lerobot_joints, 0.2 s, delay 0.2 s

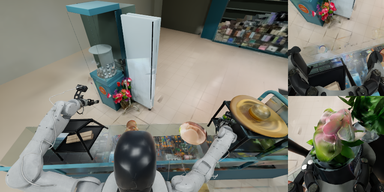R joints -46 -45 121 -64 -69 -10 50, 508 -784 188, 78 -50 -38, -56 -83 -5, 75. L joints 99 36 -121 -86 -35 0 -45, 563 355 432, 80 -19 -57, -24 -97 -1, 120. Camera -67 -43 1105, 70 -1 -71, -2 -100 0
{"right_j1.pos": -45.9, "right_j2.pos": -44.9, "right_j3.pos": 121.4, "right_j4.pos": -64.4, "right_j5.pos": -69.4, "right_j6.pos": -9.5, "right_j7.pos": 50.5, "right_grip.pos": 62, "left_j1.pos": 98.5, "left_j2.pos": 35.7, "left_j3.pos": -120.6, "left_j4.pos": -86.2, "left_j5.pos": -34.5, "left_j6.pos": -0.1, "left_j7.pos": -45.0, "left_grip.pos": 100}

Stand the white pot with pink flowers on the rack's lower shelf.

{"right_j1.pos": -45.0, "right_j2.pos": -45.0, "right_j3.pos": 120.4, "right_j4.pos": -61.7, "right_j5.pos": -70.2, "right_j6.pos": -9.4, "right_j7.pos": 48.1, "right_grip.pos": 57, "left_j1.pos": 98.5, "left_j2.pos": 35.7, "left_j3.pos": -120.6, "left_j4.pos": -86.2, "left_j5.pos": -34.5, "left_j6.pos": -0.1, "left_j7.pos": -45.0, "left_grip.pos": 100}
